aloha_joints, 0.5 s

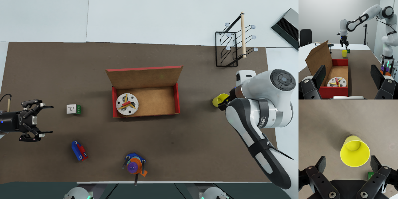R joints 9 6 -8 -115 -2 121 -42, 573 -393 136, -1 -4 -100, 71 -70 2, 88. L joints 6 -1 19 -129 -74 71 131, 464 355 315, 8 -100 0, -100 -8 0, 88. Camera 458 11 882, 15 -2 -99, 1 -100 2
[0.103, -0.011, 0.327, -2.252, -1.290, 1.232, 2.294, 1.00, 0.152, 0.113, -0.136, -2.008, -0.029, 2.113, -0.733, 1.00]

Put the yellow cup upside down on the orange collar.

[0.101, -0.011, 0.327, -2.252, -1.290, 1.237, 2.294, 1.00, 0.128, 0.141, -0.155, -2.031, 0.018, 2.170, -0.676, 1.00]
